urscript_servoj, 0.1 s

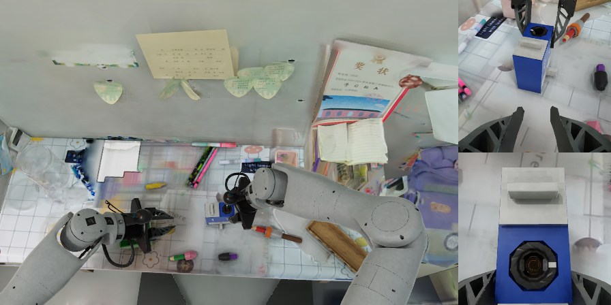R joints -3 -59 -34 -88 51 18 32, 393 -8 58, -4 46 -89, 99 10 0, 44. L joints 101 -24 -74 -112 -30 16 -42, 341 151 121, 28 -71 -65, -93 -36 -1, 29. Camera 66 -32 1227, 41 2 -91, 4 -100 -1
servoj([-0.0543, -1.0279, -0.5867, -1.5322, 0.8981, 0.3069, 0.5593]) # right
rq_move(119) # right
servoj([1.7581, -0.4272, -1.2916, -1.9534, -0.5245, 0.2839, -0.7293]) # left
rq_move(166) # left

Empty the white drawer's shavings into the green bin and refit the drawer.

servoj([-0.0499, -1.0158, -0.5818, -1.5519, 0.9080, 0.3254, 0.5461]) # right
rq_move(162) # right
servoj([1.8126, -0.4567, -1.2969, -2.0008, -0.5261, 0.3195, -0.6218]) # left
rq_move(168) # left
